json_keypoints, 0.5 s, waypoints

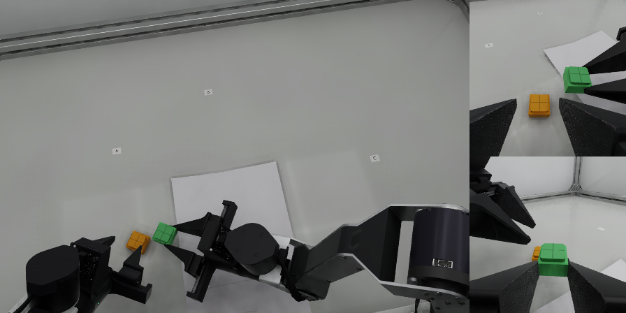R 218 104 56, 47 81 -35, 86 -51 -1, 32. L 217 186 67, 65 -36 -67, -49 -87 0, 51. Camera 36 32 722, 43 -8 -90, -19 -98 0
{"right": {"points": [161.9, 7.1, 98.4, 196.1, 117.1, 56.1, 240.7, 90.9, 55.6]}, "left": {"points": [138.4, 229.4, 146.6, 199.2, 154.9, 66.6, 233.8, 216.8, 66.6]}}

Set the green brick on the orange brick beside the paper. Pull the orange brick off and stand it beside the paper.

{"right": {"points": [166.4, 43.1, 92.4, 215.3, 144.3, 49.2, 232.4, 134.0, 49.1]}, "left": {"points": [121.7, 239.1, 162.4, 184.5, 161.9, 86.3, 220.1, 224.4, 86.2]}}
